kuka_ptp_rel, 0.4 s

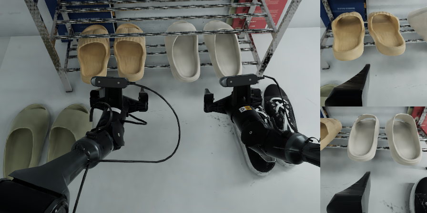R joints 35 105 -56 59 -30 -42, 445 -102 140, 89 7 -46, 9 -100 1, 99. L joints -19 99 -50 -34 -22 25, 458 183 139, 88 -10 -46, -11 -99 0, 99. Camera 4 101 777, 53 -2 -85, -5 -100 0

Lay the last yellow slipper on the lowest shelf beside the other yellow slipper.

R: GRIP(99.3)
L: PTP_REL {A1 -0.20, A2 0.08, A3 0.11, A4 -0.30, A5 -0.70, A6 0.18}
L: GRIP(99.8)
